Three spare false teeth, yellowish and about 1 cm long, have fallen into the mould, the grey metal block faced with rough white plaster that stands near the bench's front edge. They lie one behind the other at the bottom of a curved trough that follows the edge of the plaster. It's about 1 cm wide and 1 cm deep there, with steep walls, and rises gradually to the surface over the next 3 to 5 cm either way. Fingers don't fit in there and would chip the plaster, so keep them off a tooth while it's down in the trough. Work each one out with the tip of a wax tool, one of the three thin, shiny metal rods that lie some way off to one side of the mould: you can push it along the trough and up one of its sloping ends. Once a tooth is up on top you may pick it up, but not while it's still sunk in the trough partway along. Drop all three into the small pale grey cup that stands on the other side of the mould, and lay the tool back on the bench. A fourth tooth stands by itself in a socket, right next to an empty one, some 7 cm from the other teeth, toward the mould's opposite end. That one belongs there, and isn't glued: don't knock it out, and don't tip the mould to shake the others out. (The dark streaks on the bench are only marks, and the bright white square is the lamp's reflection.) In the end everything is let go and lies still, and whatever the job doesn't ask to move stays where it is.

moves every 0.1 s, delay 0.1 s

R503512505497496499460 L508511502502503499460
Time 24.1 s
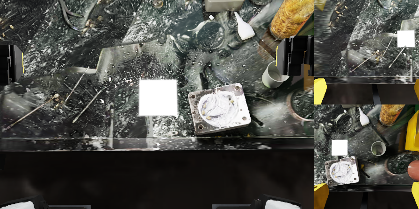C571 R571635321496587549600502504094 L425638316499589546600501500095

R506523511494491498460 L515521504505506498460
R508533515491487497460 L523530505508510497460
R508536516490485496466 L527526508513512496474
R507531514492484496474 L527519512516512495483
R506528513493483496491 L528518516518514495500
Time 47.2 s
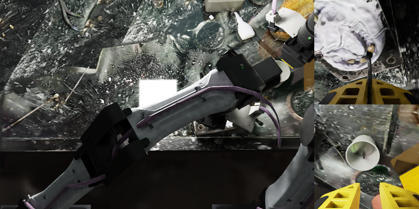C571 R583682343498600498570502572022 L529694314489599511469507405005

L503498497498499498496
L503499498
L502499499
hold
hold
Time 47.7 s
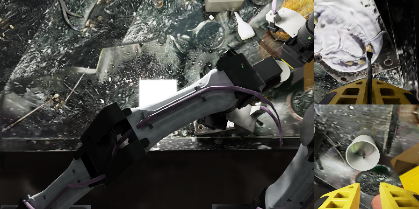C571 R583682343498600498570502572022 L530694313491599509470506405005

hold
hold
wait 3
L502501500501494499496
L505501500501488497496
L505501499501483497496
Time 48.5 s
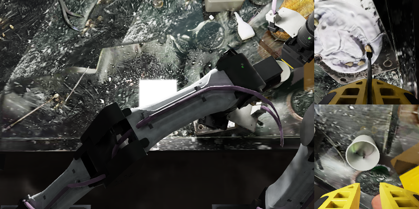C571 R583682343498600498570502572022 L530694312491599509471506405005

L506501499501482496496
L507501500501483496496
L507500500501485496496
L508500501501488496496
L508500502501491496496
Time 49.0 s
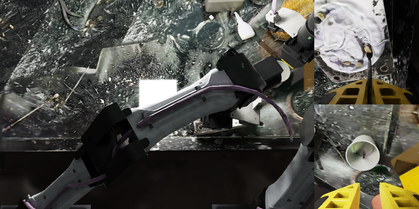C571 R583682343498600498570502572022 L531694311493600507490506401005

L508500502501495496496
L508501502501499497496
L508500502501501497496
L508500502501502497496
L507500502501502497496
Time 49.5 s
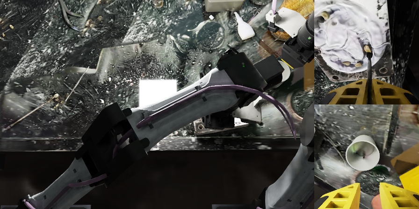C571 R583682343498600498570502572022 L532694311494600506496506400005

L506501502501502497496
L505501502501502498496
L505501502501502498496
L505501502501502498496
L505501502501502498496
L505501501501502498496
L505501501
L504500501
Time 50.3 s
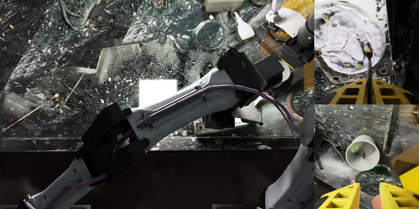C571 R583682343498600498570502572022 L532694311494600506495506400005

L503499501
L504499501
L505499502501502497496
L507498502501502497496
L508498502501503496496
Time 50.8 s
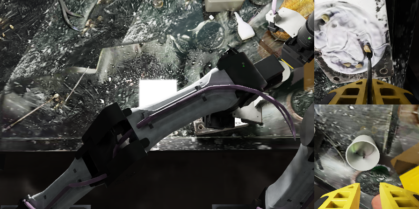C571 R583682343498600498570502572022 L532694311494600506494506400005

L509498502501503495496
L510497503501504495496
L511497503501504494496
L513497503501505494496
L512497503501504494496
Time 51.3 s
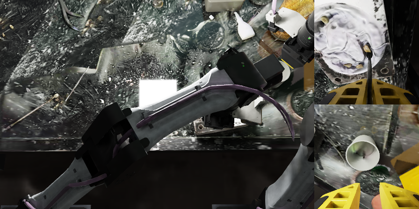C571 R583682343498600498570502572022 L532694311495600506490506401005

L512497503501503494496
L512497502501501494496
L511497502501501494496
L511497502501500494496
L511497502501500494496
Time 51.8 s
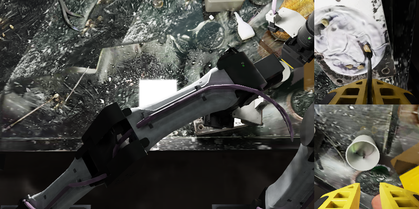C571 R583682343498600498570502572022 L532694312495600507487506401005

L511497502501500494496
L511497502501500494496
L509496502501500496496
L507496502501499497496
L508495502501498496496
L503496501
L501496501500498499496
L501496501
L502496501501498499496
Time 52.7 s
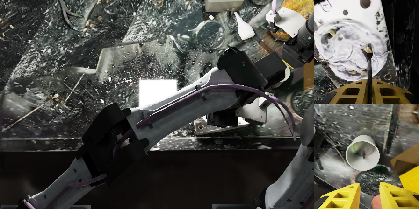C571 R583682343498600498570502572022 L536693312500600507488507401005

L500496501
L500497501501499500496
L500497501
L499498501
L499498501
L499498501
L499498501
L499498501
L499498501
L499498501
L499498501
L499498501
L499498501
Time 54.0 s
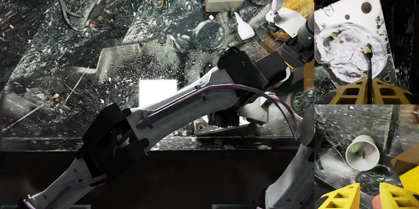C571 R583682343498600498570502572022 L536693312501600507488507401005

L499498501
L499498501
L499498501
L499498501
hold
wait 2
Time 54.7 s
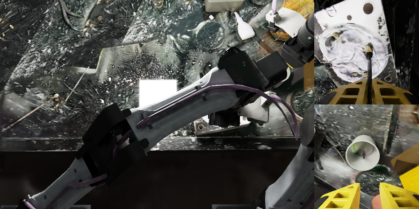C571 R583682343498600498570502572022 L537693313502600508488508401005

hold
L501498500500500499496
L504497501
L504497501500500498496
L504499500
L500504498
L499505498
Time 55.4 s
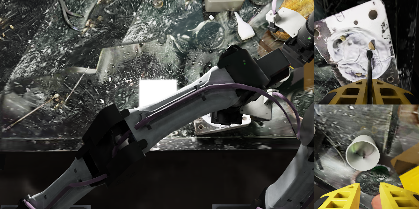C571 R583682343498600498570502572022 L538691313504599509489510401005

L499505498
L498505497
L498505498
L499505498
L498505498
L499505498
L499504498
L499504498
L499503499
hold
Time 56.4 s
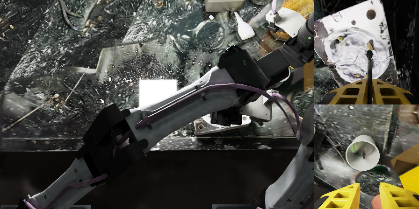C571 R583682343498600498570502572022 L538692313504600508489509401005

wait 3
L498499500501500501496
L495498500501500502496
L494491501
L495484501
L496477502
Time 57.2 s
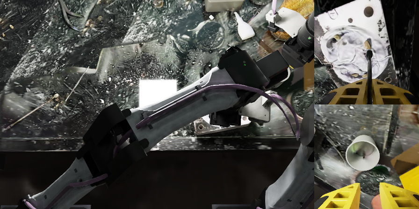C571 R583682343498600498570502572022 L537692312502600507489508401005

L498472503504500499496
L483473503503493499496
L467476502502485499496
L469475502502486498496
L471464508505482492496
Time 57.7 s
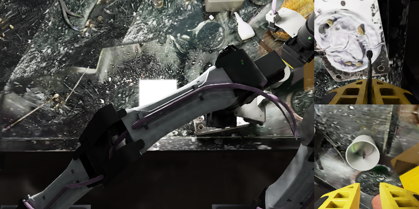C571 R583682343498600498570502572022 L533690310498600505492505400005

L473461512507478489496
L467468509506475489496
L467471509506473489496
R490500492500495500500 L469475509505472489496
R480501484500490500500 L471477509505471489496
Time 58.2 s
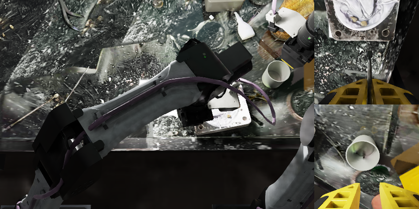C571 R583682343498600498570502572022 L516684310499600506522506403005

R469500476501484500500 L471480509505472489496
R464493474503479500500 L471482508505473489496
R474489484505483499500 L480483508505479490496
R475490485505481500500 L480484508505479490496
R473495482504480500500 L476487508505477490496
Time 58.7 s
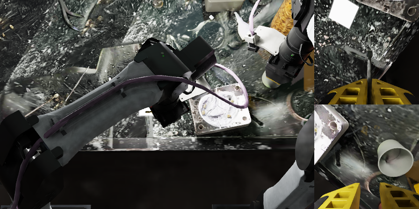C571 R572683334498600495556505582022 L504683310502600508550505414005

R467498475502476500500 L466489507505474491496
R464496474503474500500 L461488508505473490496
R467495476503475500500 L460487509506478491496
R469496477503476500500 L460489509506484492496
R477497482503482500500 L470489508506490493496
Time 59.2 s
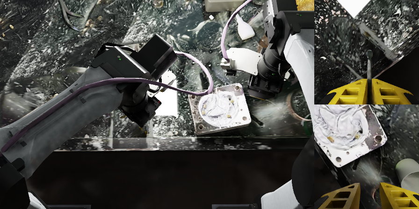C571 R559683323499600496528504596022 L488684309505599509575502434005

R476503481502483500500 L485489507506495495496
R477506481502484500500 L498488506506499495496
R476508481502484500500 L503489506505501496496
R483505487502488501500 L502489505505501497496
R490507493503494501500 L501489504505500497496
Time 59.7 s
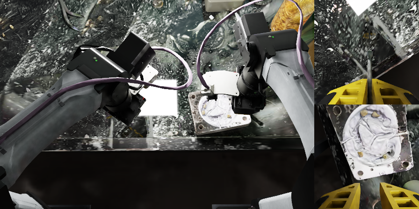C571 R550685316500600495508505600022 L482684310507599511580501440005

R495510497503497501500 L500489504505500497496
R495512497503498501500 L500490504504500497496
R495511498503498501500 L500492503503500498496
R495508499503499501500 L499497502
R495507499503499501500
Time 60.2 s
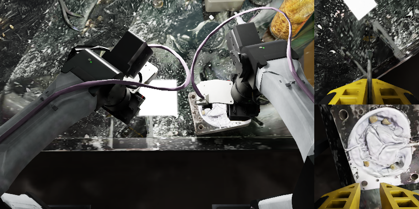C571 R548690313500600496503504600022 L483682311510598515580501440005

R495506499
R496507498
R496506498
R497504499
R497501499
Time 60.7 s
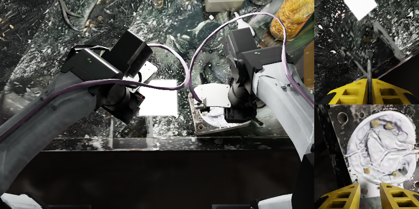C571 R547693313500600497501503600022 L483682311510598515580501440005

R498500499
R498500498
R498500497
R499500497
R499499498
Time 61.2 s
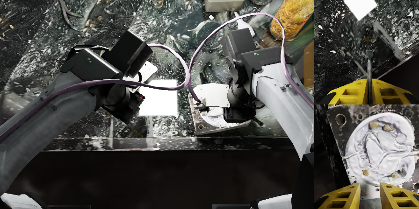C571 R546694313500600497501503600022 L483682311510598515580501440005

R499498499
R499498500
hold
hold
hold
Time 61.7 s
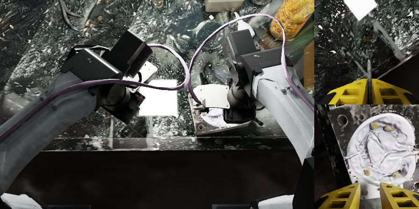C571 R546693313499600498502502600022 L483682311510598515580501440005

hold
R500506500500497500500
R500510500500495500500
R501512500500493500500
R500509501500493500500
R500509502500494500500
R500510502500495500500
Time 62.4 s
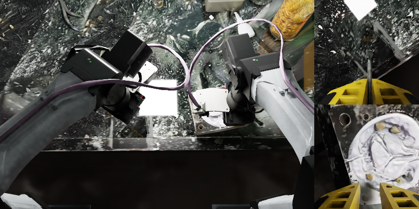C571 R546696312499600498498502600022 L483682311510598515580501440005

R500512501499496500500
R500513501499496499500
R500511502499497499500
R501508501499497499500
R501506501
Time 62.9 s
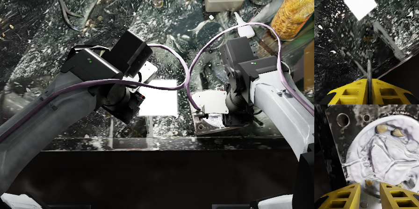C571 R546698312499600499496501600022 L483682311510598515580501440005

R501505500
R501505500
R502505500
R502504499
R502503499
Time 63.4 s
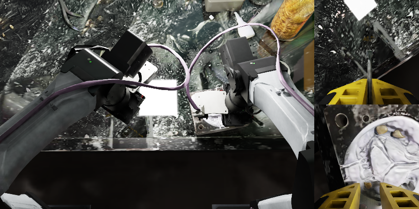C571 R546699312499600499494501600022 L483682311510598515580501440005

hold
hold
hold
R501501500499501500495
R501502500500501500495
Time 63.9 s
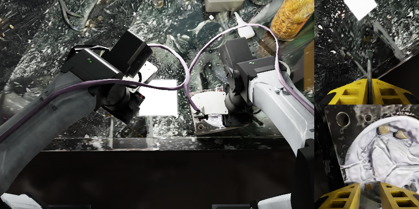C571 R546700312499600498493502600021 L483682311510598515580501440005

R500502500500501500495
R500500501500500500495
R500500501500500500495
R500500501500501500495
R500499501500500500495
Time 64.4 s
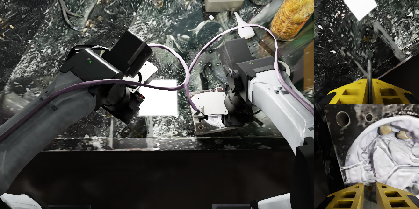C571 R546700312500600498493502600013 L483682311510598515580501440005

R500499501500501500495
R500499501500501500495
R500499501500500500495
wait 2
R500499501500500500508
hold
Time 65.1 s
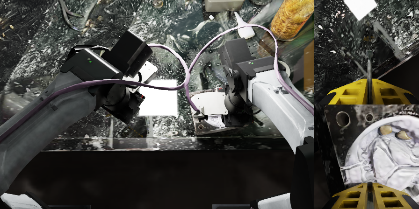C571 R546701312500600498493502600005 L483682311510598515580501440005

hold
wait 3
R500487501
R501475502
R511468510501506500500
R521468514500511500500
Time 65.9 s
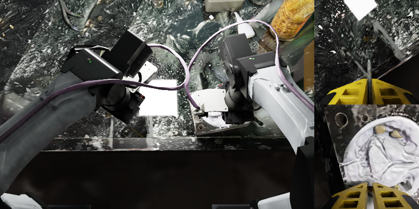C571 R546697314500600498493502600005 L483682311510598515580501440005

R521477509499511500500
R523489509498514500500
R524499510496517500500
R527502516497521500500 L513499499
R529500521499524500500 L525498498499500501496
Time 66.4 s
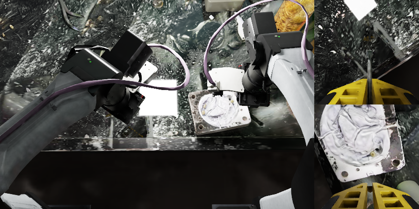C571 R554690320499600499508501600005 L483682311510598515580501440005

R526498520500524500500 L538497497498499501496
R524498519500523500500 L545499495496498502496
R517499513499518500500 L534502495495496503496
R517500512499518500500 L532503494495495504496
R519500513499519500500 L533503493495495505496
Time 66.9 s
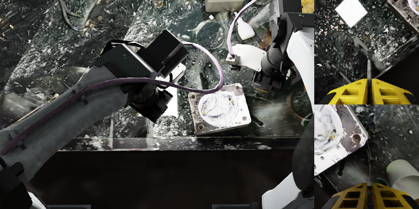C571 R565690330499600499536501593005 L497679311512598514578499437005

R518500512499518500500 L529504494495496505496
R521500515499519500500 L532507493495496504496
R522500516499520501500 L532509493494495505496
R519500514499517501500 L528509494495496505496
R518506513499515501500 L528514495495496505496
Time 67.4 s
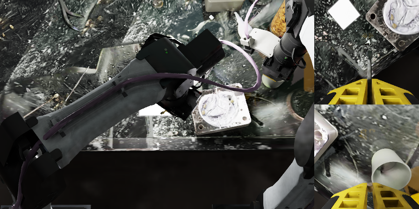C571 R572690337499600499555501584005 L511678311510599511580498439005

R514511509499512501500 L524517494495497505496
R512513510499511501500 L523518496495497505496
R510511508500509501500 L518517496496497504496
R507505508501506500500 L512518496496497504496
R503501506502504500500 L508517497496498503496
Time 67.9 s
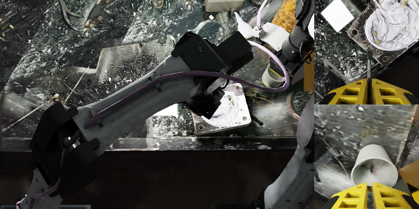C571 R579694341498600497567504574005 L523682312508599508581498441005

R501499506502502500500 L508517498497498503496
R501500504 L507518497497498503496
R501500504 L506517497497499503496
R500501503 L507516497498499502496
R500501503 L508515498
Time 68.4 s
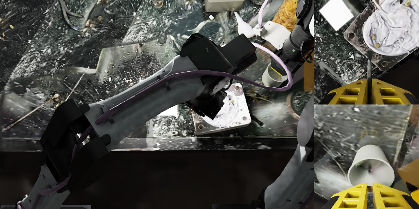C571 R579694342498600497568503573005 L524686312506600507581499442005

R500501503 L509515498
L507513498
L506512497
L505510497
L505509496
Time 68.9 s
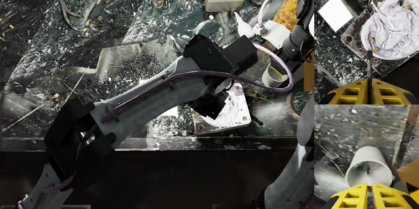C571 R579694343498600498569502573005 L525688313506600507581499442005

L504509496
L504509496
L503508497
L502505498
hold
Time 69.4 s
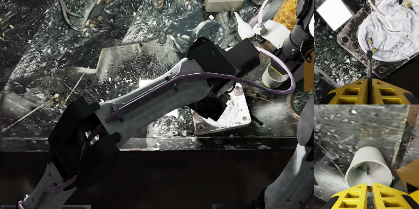C571 R579694343498600498569502573005 L526690312505600506582499442005

hold
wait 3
R501505498 L500504499499500501496
R501510497 L501508499498500502496
R501510497500500500514 L501511499497500502496
R500509494499500500513 L501513498497500502496
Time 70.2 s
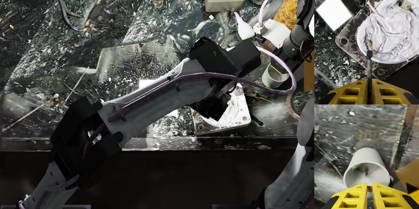C571 R579695343498600500569501572007 L527691313505600506582499443005

R500494494499500500508 L500512498497500502496
R500483494 L500510498497500502496
R501481494 L499507499
R503476495 L500506499
R504475494 L499504499
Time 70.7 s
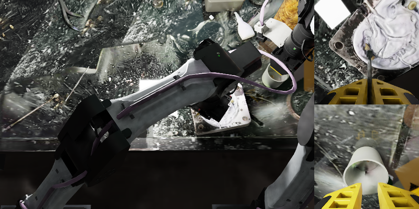C571 R580693344498600500569501572017 L528694313503600503582499443005

R504475493 L499503499
R503477493 L499503499
R502480492 L499504499
R501482491 L499504499
R501483492 L499504499
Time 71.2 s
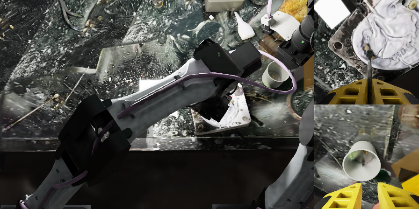C571 R582687344498600500570501571017 L528695312503600503582499443005

R501483493 L499503499
R501483494 L499502500
R501485494 L498502500
R501489493 L499502499
R500492493 L499502499
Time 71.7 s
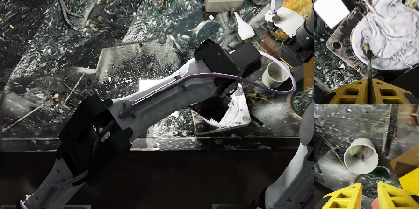C571 R582683344498600499570502571017 L528695312503600502582499443005

R500493494 L499502499
R499493495 L498502499
R499493495 L498502499
R500493496 L498502499
R500493497
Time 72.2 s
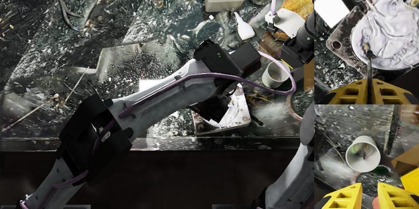C571 R582683343498600498570503572017 L528695312502600502582499443005

R500494498
R500496499
hold
hold
hold
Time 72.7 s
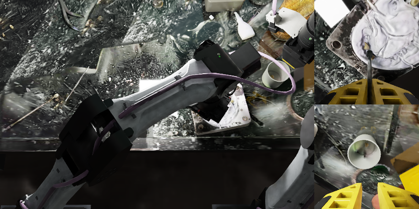C571 R582681342498600499569502572017 L528696312502600502582499443005

hold
L501498503502501500496
L503496507504501499496
L503495508505501499496
L504495509505502499496
L504495510505503499496
L505495511506503499496
L505495512507505498496
L506494512507506498496
L506494514508507498496
L508494514508508498496
L507495513507508498496
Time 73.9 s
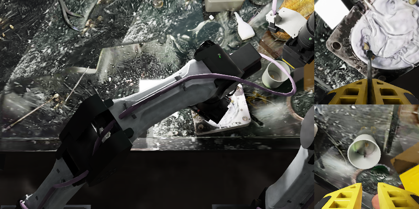C571 R582681342498600499569502572017 L528696312502600503580500439005

L506497512507508498496
L507497512506506498496
L507497511506504498496
L507496511506503498496
L507496511506502497496
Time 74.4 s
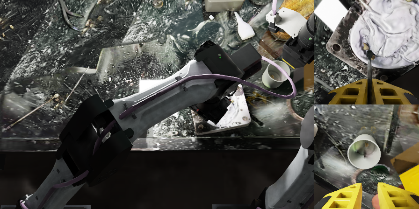C571 R582681342498600499569502572017 L527696312501600503576501435005

L507497511506502497496
L506497509505502498496
L506496507503502497496
L506496505502501497496
L506496505502501497496
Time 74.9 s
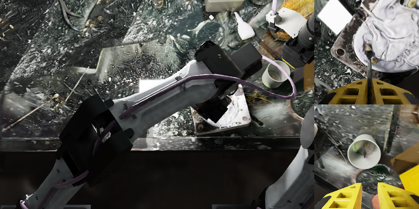C571 R582681342498600499569502572017 L528696314501600506575503434005

L506497505502500497496
L506497504502500497496
L506497504502500497496
L505497504
L505497503
L505497503
L505497503
L504497502
